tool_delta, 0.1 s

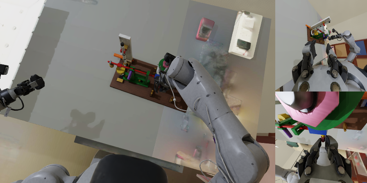R 104 846 213, -25 97 5, 90 25 -35, 12. L -395 727 203, 80 24 55, 44 -86 -26, 32. Camera 1031, 0 98 21, 100 0 0

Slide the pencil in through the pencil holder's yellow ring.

R498500499500501500488 L500500500500500500501
